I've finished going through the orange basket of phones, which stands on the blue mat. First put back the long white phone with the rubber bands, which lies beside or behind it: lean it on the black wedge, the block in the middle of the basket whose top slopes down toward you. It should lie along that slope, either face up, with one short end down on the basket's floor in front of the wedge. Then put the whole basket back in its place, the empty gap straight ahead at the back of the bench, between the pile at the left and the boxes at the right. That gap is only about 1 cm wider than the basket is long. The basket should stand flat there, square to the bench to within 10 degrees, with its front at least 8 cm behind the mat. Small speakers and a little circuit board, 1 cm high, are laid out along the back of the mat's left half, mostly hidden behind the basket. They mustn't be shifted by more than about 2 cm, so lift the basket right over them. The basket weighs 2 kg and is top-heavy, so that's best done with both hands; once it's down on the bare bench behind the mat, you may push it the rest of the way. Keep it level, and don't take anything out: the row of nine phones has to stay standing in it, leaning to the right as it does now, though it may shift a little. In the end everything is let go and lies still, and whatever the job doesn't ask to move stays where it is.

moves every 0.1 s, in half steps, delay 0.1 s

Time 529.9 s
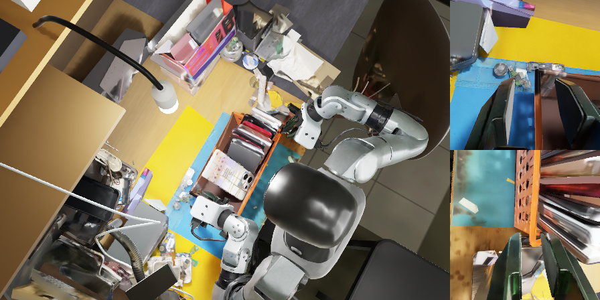C579 R534769311446579472419459542016e600728300 L476767269434558547547485587031e496746202

R489512496 L505514507
R490510498 L505516505
R492510499 L506514503
R494510499 L506514503
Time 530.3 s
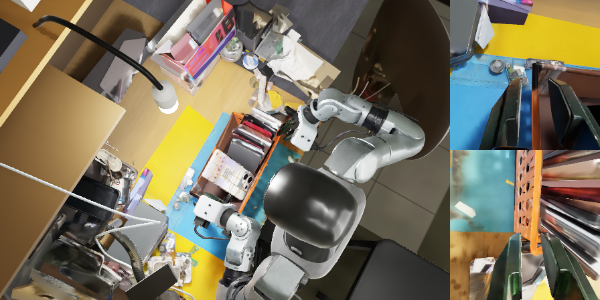C579 R532771310446580472419460542016e599730300 L477770270433557547548485587023e498748203

R496510499 L504514503e518512501
R496508501 L504512503e520512502
R494508501 L502510500
R496506501 L500506502
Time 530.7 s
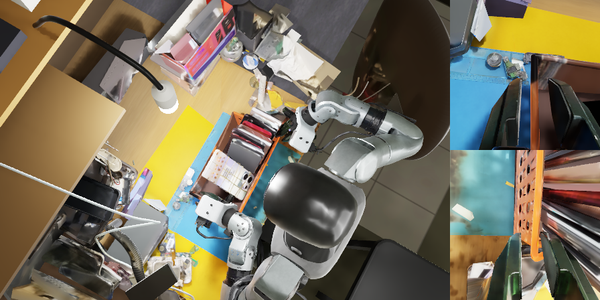C579 R531773310446579472419459542016e598731301 L478772270433557547548485587023e501749203

R496506501 L502508502
R496506501 L504510501
R496506501 L504512501
R494506501 L504512501
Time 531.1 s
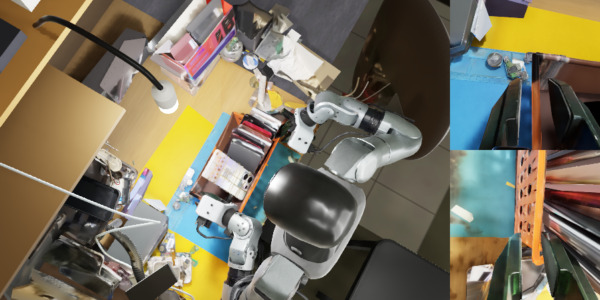C579 R531774310447580472418460542016e598731301 L478773270432557547548485587023e502750203

R494506501 L506510503
R494506501 L506510503
R494506501 L506510503
R494506501 L506512501
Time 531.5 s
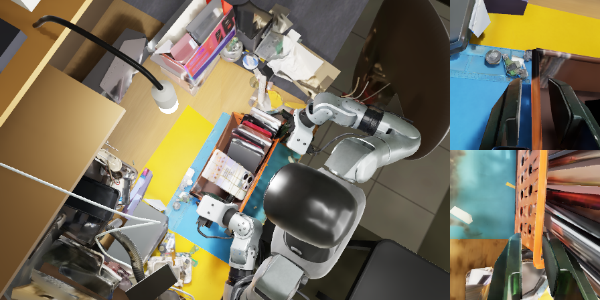C579 R530775309447580472418460542016e597732301 L478774270432557547548485587023e503750203

R494506501 L506512501
R495504503 L504508501
R495502503 L504504503
R497500504 L504502503
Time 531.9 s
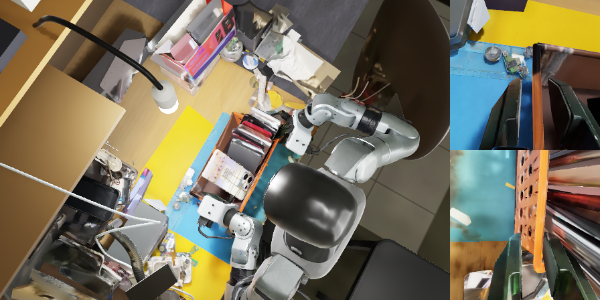C579 R530775309446580472419460542016e597733301 L478775270432557547548485587023e503750202

R497500504 L502504500
R497500504
hold
hold
hold
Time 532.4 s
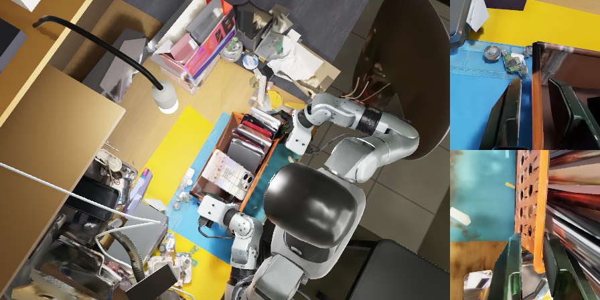C579 R530776309447580472418460542016e597733301 L478776270433557547548485587023e503751202

hold
R498500502500500500484 L502500500500498500477
R498500500500500500484 L500500500500498500477
R503502496500500498493 L500500500500500500490
R502502498500500498493
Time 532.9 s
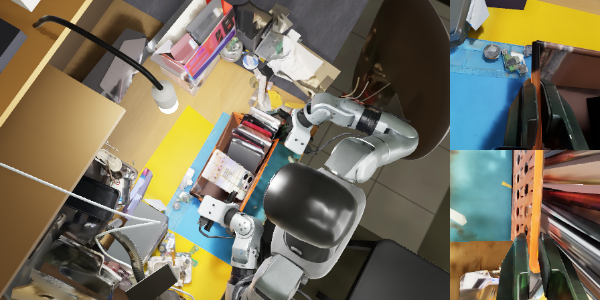C579 R529775310446579473419459542008e596733301 L479776270432557547547485587003e504751203

R502500498500500500493
hold
R502500498492498488493
R503500496482498476493
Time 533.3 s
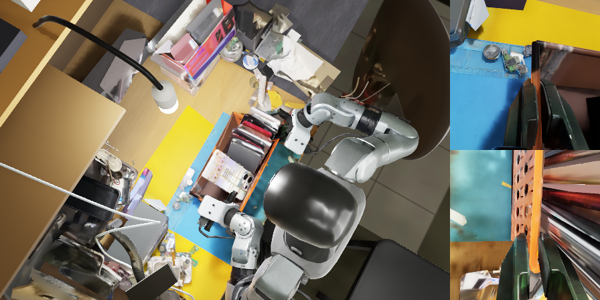C579 R529775310446580472419460542007e596733302 L479776270433557547547484587003e504751203

R505502497477498469493
R505502495475502469494
R505496497483502481494 L500496500505500497498
R505492497490502490495e498474524 L500492500509500494498
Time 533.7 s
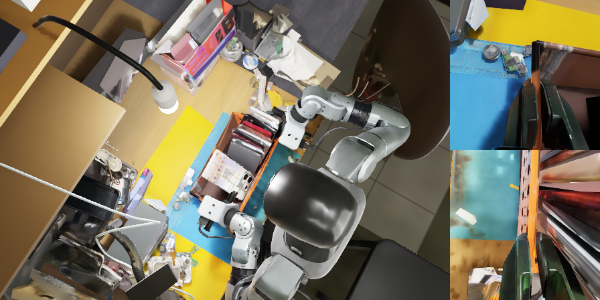C579 R529775309460584463413477544005e592733308 L479776270433557547547484587003e504751202

R502480498494502497496e504466521 L500482502512500492498
R500470502 L497472504514498492498
R489460506 L489462504511496498498
R482454511503502507497 L482452507510496502498
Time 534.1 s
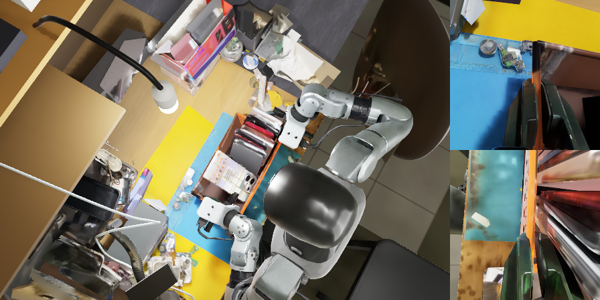C579 R532774308465584459412486545004e592729311 L480775270437560550548480585003e503750201

R477450514504502509497 L478446510509496506498
R470454517504500509497e490468529 L473450513509496506498
R466458520504500509497e483466534 L469456514509496504498
R461462521504500509497 L463460515507496505498
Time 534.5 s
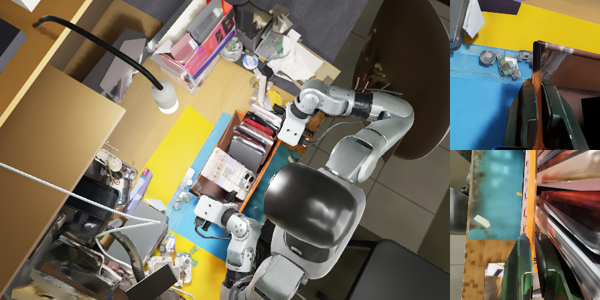C579 R530769309466585459412487546004e592726313 L478770271438559551548478585003e500749202

R468472516504502509497 L470468511505496505498
R466478518504502509497 L469474512506496503498
R463482522504500509497 L465480514506496503498
R454480526504500509497e470488527 L458478518507496503498
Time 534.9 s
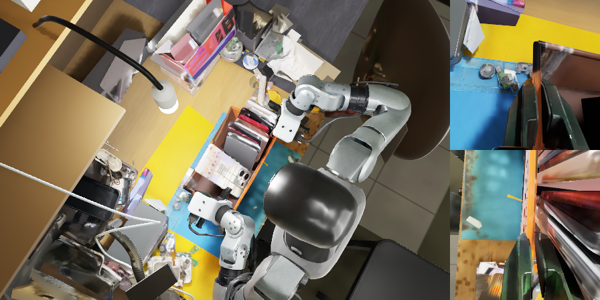C579 R527767310466584459412487546004e589724317 L475768273438560551548479585003e497748204

R454480526504500509497e468484529 L458478518507496503498
R457482524504502509497 L460480519507496503498
R456482526504502509497 L458478518507496505498
R454480526504502509497 L457478520507496505498
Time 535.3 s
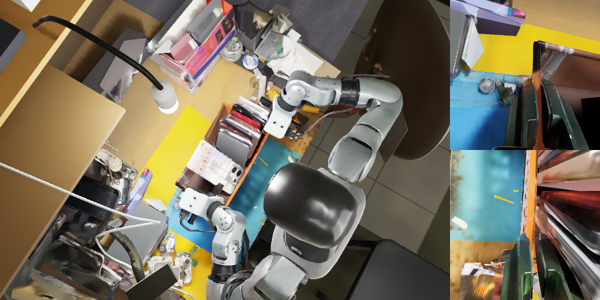C579 R522766312466584459412487546004e584723321 L470767275438560550548479585003e494747206

R454478528506502509497 L455476520509496506498
R454478528506502509497 L455476520507496503498
R454480528504500509497 L455476520507496503498
R452478530506500509497 L455474522509496506498e488500520
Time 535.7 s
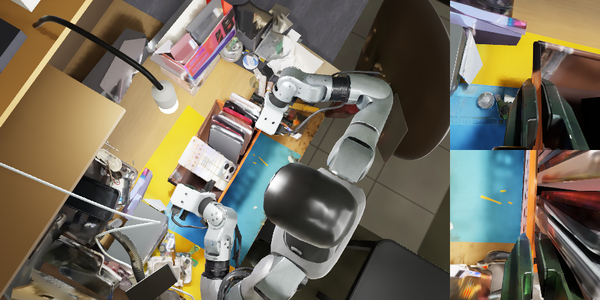C579 R517766315466585459412488546004e579724324 L465767278438560550548479585003e491746209

R454478530506500509497e468488516 L455474522509496506498e490500519
R456476528506502511497e473484515 L457472520509496506498
R458474527506502511497 L459468521509496506498
R461474525506500511497 L462468519509496506498
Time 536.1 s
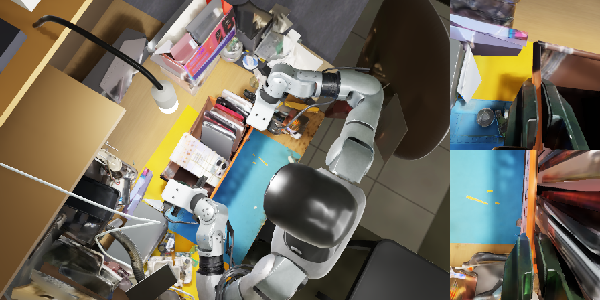C579 R512766317467585458412488546004e574724326 L460768280438561550548479585003e490746211

R460472527508500512497 L462468519511496506498
R463472526508500512497 L466468516511496506498
R465470524508500512497 L468468516511496506498
R465470526508502512497 L468466516511496506498
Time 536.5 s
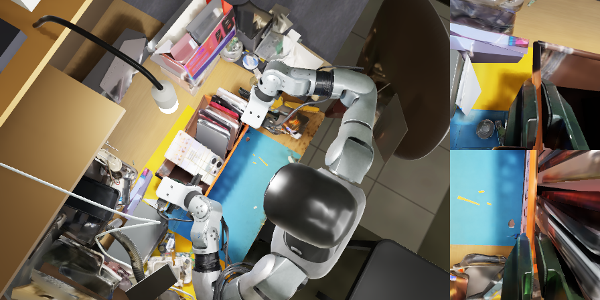C579 R509767318467584458412489546004e571724327 L457768281438561550548480585003e488745213

R465468526510502512497e484480511 L468464518511496506498
R467468526510500514497e484478511 L468464516511496506498
R467468524508500514497 L470464517511496506498
R467470524508502514497 L471466515511494506498
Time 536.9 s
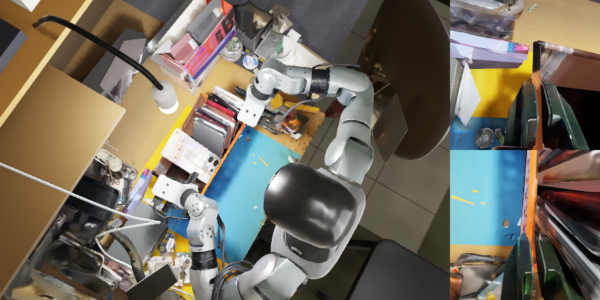C579 R507767319468585458412489546004e568723327 L455768282439562550549480585003e487744214

R467466526508502514497 L471464515513494507498
R467466524508502514497 L471462515513494507498
R467466524510502514497 L471462515513494508498
R467464524510502514497 L471462515513496508498
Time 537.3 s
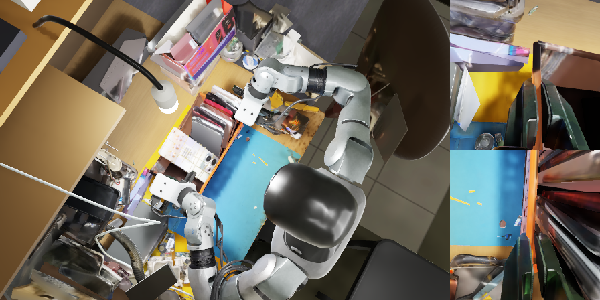C579 R506767320468585457412490546004e567724328 L453768283439562549549480585003e487744215

R467464524510502514497 L471462515513496508498
R467464524510500514497e486478508 L471460515513494508498
R467464524508500514497e488476510 L471460515513494508498
R467464524507502516497 L471460515513496508498
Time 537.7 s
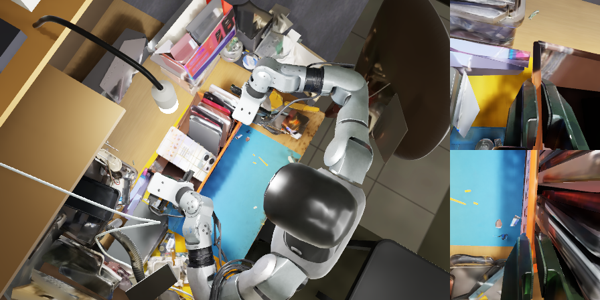C579 R505767320468585458412490546004e565723328 L452768284439562549548480585003e486744215

R467464522507502516497 L471460515513496508498
R467462524507502516497 L470460517513496508498
R469462525508502514497 L471458515513494508498
R471462523508502514497 L475460514513494507498
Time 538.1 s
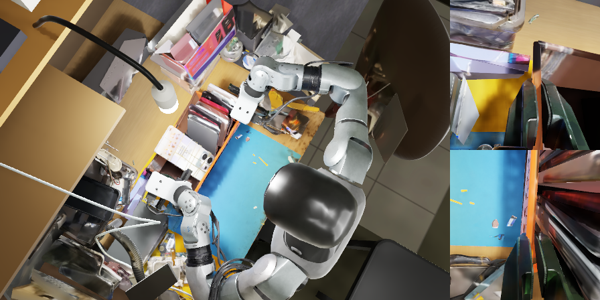C579 R503767321468585458412490546004e564722329 L451768284439562550549480585003e486743216

R474462521510502514497 L477460512513494507498
R474462521509502516497 L477460512513494508498
R474462521509502516497 L477460512513494508498
R474462521509502516497 L478458510513494508498
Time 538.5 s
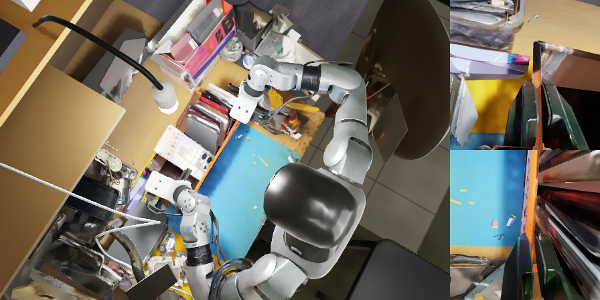C579 R503767321468585458412490546004e564722329 L451768285439562550549480585003e485743216

R476466518508502514497 L480464508511496506498
R483476513504502509497 L487478504507498503498
R490486508503502505497 L494492501
R495494505
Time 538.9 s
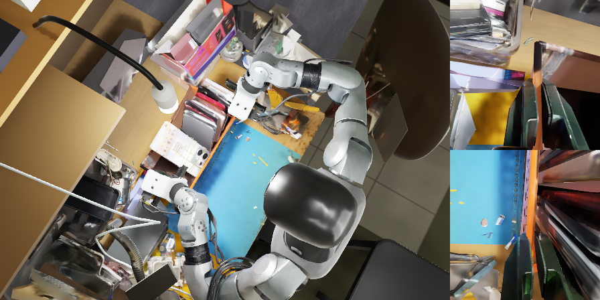C579 R501763323464584460412484546004e563721329 L448763286436557552548477585003e485743217

R497496504
R497498504
R497498504
hold
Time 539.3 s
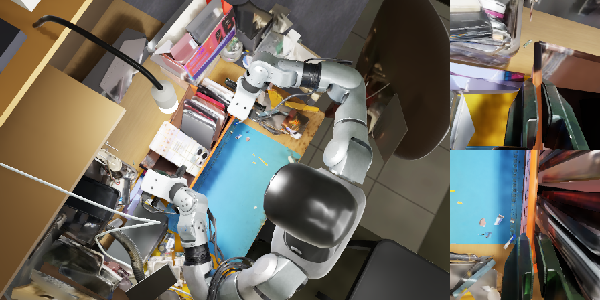C579 R500763323463584461413483546004e563721329 L448763286436557552548476585003e485742217

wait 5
R490502508 L491504504
R479504512 L482506511
R481506513 L482508511
R483510513 L484512511
R483514513 L481514515
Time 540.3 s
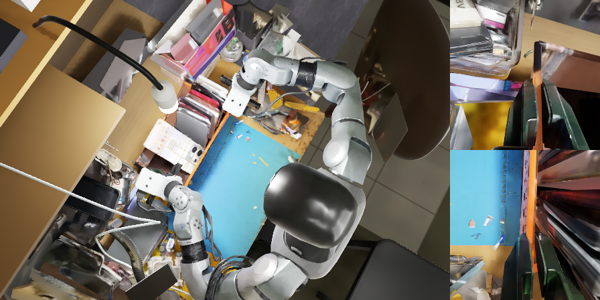C579 R497762325462584461413482546004e559722329 L445763288436556552547475585003e484742219

R476512518 L475510516
R476512518 L474510518
R485512513 L483510513
R488516512e480492500 L486516512
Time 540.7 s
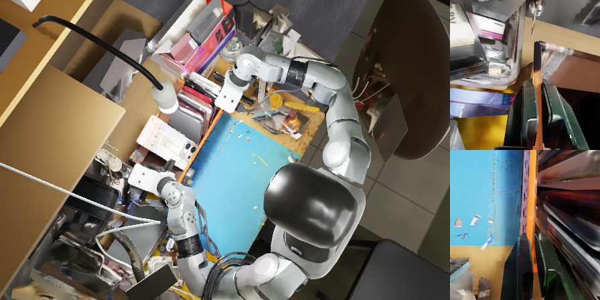C579 R492763328462584461413482546004e554723329 L440764290436556552547475585003e482741222

R488520512e478492500 L486520512
R483522513 L481518513
R488520512 L486516512
R494520509 L490516508
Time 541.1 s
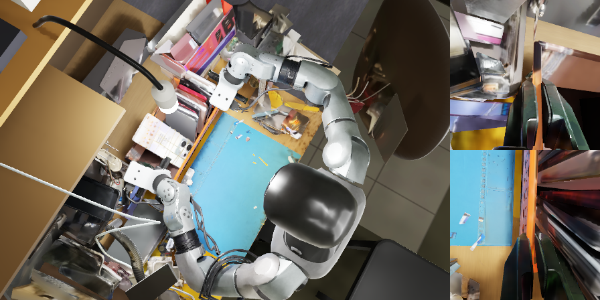C579 R489766330462584461413483546004e550722328 L437767292436557552547476585003e482741225

R499522506 L495518507
R499522504 L497518506
R499520504 L497516504
R500520502 L496518501
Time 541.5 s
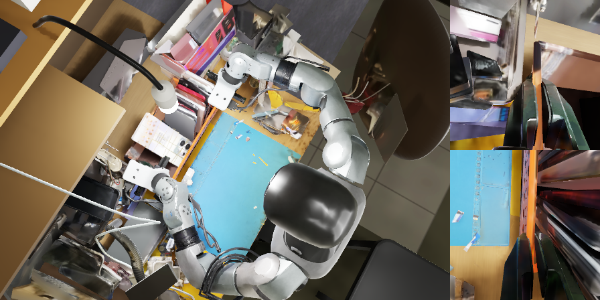C579 R488768331462584461413483547004e548724328 L436769293437557552548475584003e482741226

R500520500 L496520499
R498516498 L497518495
R499514496 L497514493
R499514496 L497514495
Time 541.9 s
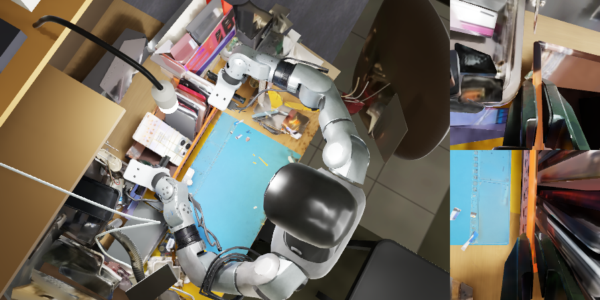C579 R488771331463584461413483547004e547724327 L436771294437557553548475584004e483741227

R498514498 L497514495
R499514496 L497516495
R499514496 L497514495
R499514496 L497514495
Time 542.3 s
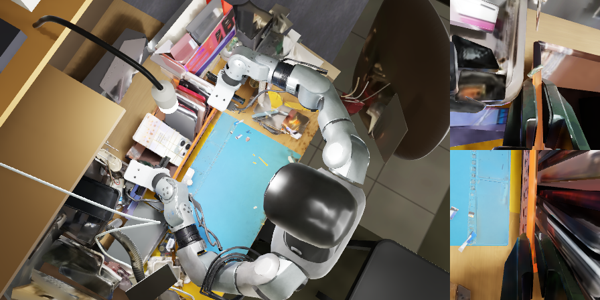C579 R488772331463584461413483547004e547725327 L436773294437557553548475584004e483742227

R501514496 L499514496
R501514496e496494501 L499514496493498503497
R501514496e496494501 L499514496491498506497
R501514494 L499514496488498508497
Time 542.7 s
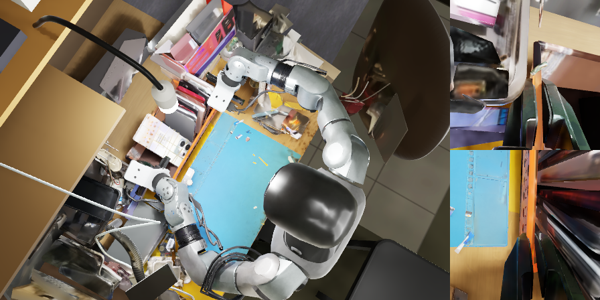C579 R488774331462584462413482547004e546725326 L436775294436557552548476584004e484742228

R503510496 L499512496488500508497
R501508496 L497512495488500508497
R499508496 L496508497488500508497
R501506496 L497508495491498506497
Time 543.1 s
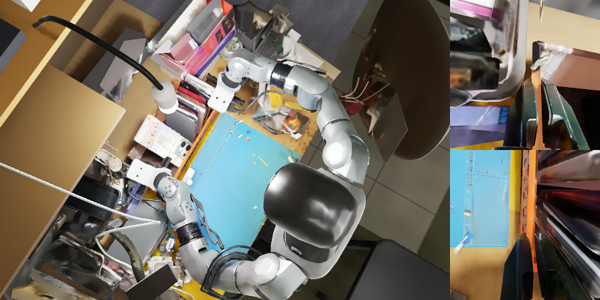C579 R488776332462584462414482547004e546725326 L436776294435557550549481585003e484743229

R501504494 L499508496491498502498
R503504493 L499508494493498503498
R503504493 L499508494493498503498
R503504493 L499508494493500503498
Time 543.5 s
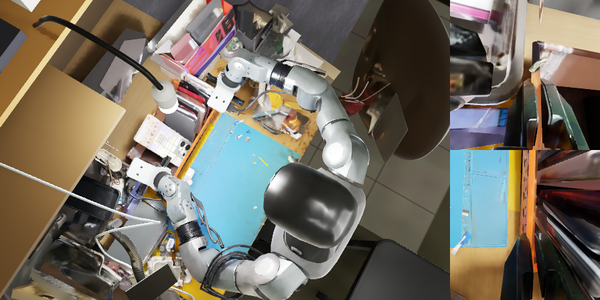C579 R488776332462584462414482547004e545725326 L436776294434557549549483586003e484742229

R503504494 L501506496
R503504494 L501506496
R503504494 L501506496
R503504494 L501504496
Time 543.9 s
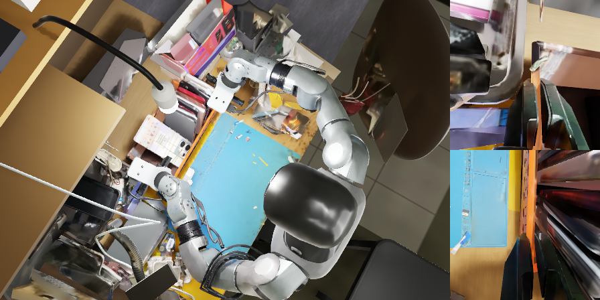C579 R488776332462585462413482547004e545725326 L436776294433557548549484586003e484742229

R503504494 L501504496
R501502494 L501504496
R503502496 L501504496
R503502496 L501504496
R501502496 L500504498
R501502496 L500504498
R503502496 L500504498
R501502496 L500504498
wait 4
R500502498498500500514 L500502498500500498514
R500502498498500500509 L500502500500500498513
R500502500500500500505 L502502500500500498509
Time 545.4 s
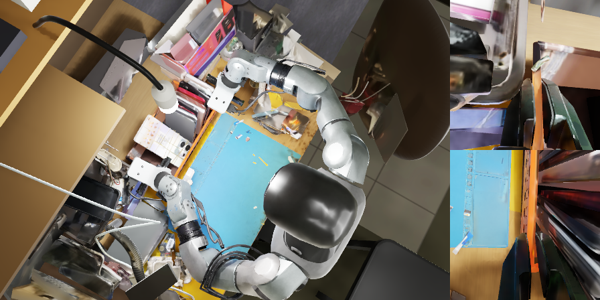C579 R488776331463585462413483546009e545725326 L436776294434557548550486585009e484742229

R500504502
R500504502
R500504500
R506498503505502507500 L505488495
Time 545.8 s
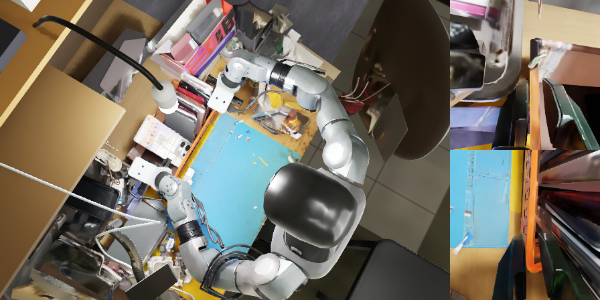C579 R488776331463584461413482546011e546725327 L436777294434557549550486585013e484742229

R509490506510502512500 L512480492
R510490502508498510500 L509480494
R513492498508498510500 L511474498
R516492501510500512500 L513470496
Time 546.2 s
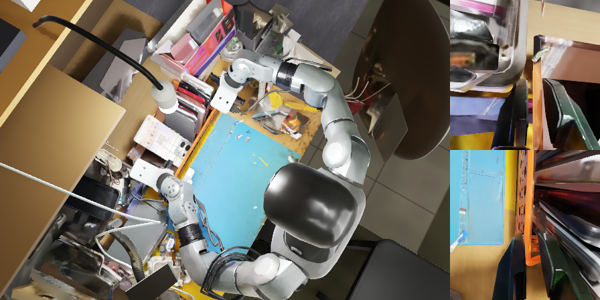C579 R488774332456583466415474546011e550724328 L438775292434558547549487586013e484742227

R518488501512500512500 L517466495
R516488503512500512500 L521464498
R514494503509498508500 L515472505506502501500
R514502499507498505500 L523478506506504499500
